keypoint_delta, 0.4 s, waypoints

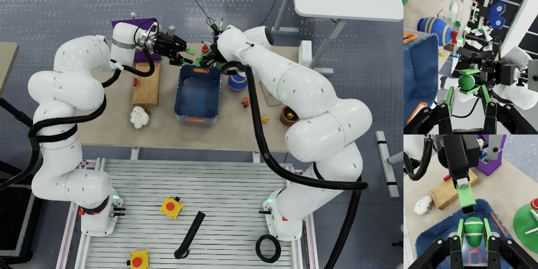R 11 949 743, -70 67 24, 53 27 80, 36. L -29 943 757, 94 10 -33, 18 -96 21, 50. Camera 1149, 2 92 39, 100 -2 0

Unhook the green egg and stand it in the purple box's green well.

R500500500502502504497499496 L537505484500507505502499509
